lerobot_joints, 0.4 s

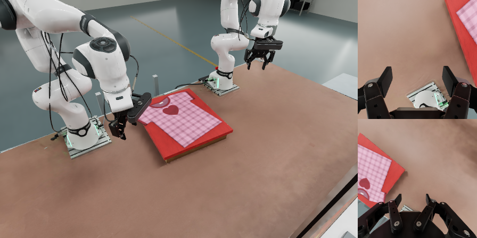R joints 16 -26 2 -139 6 112 -17, 378 -381 322, -5 7 -100, 54 -84 -8, 76. L joints -26 -30 2 -137 0 107 9, 361 353 366, 2 -3 -100, -56 -83 1, 75. Camera 962 -546 878, -63 43 -65, 56 83 0
{"right_j1.pos": 15.6, "right_j2.pos": -25.6, "right_j3.pos": 2.4, "right_j4.pos": -138.8, "right_j5.pos": 5.8, "right_j6.pos": 111.8, "right_j7.pos": -17.3, "right_grip.pos": 86, "left_j1.pos": -26.3, "left_j2.pos": -29.7, "left_j3.pos": 2.1, "left_j4.pos": -136.6, "left_j5.pos": -0.1, "left_j6.pos": 107.0, "left_j7.pos": 8.6, "left_grip.pos": 85}

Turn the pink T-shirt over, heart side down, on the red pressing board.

{"right_j1.pos": 21.2, "right_j2.pos": -34.6, "right_j3.pos": 4.0, "right_j4.pos": -149.2, "right_j5.pos": 9.3, "right_j6.pos": 115.5, "right_j7.pos": -23.8, "right_grip.pos": 86, "left_j1.pos": -31.6, "left_j2.pos": -38.1, "left_j3.pos": -0.8, "left_j4.pos": -147.0, "left_j5.pos": -3.5, "left_j6.pos": 111.5, "left_j7.pos": 11.6, "left_grip.pos": 86}
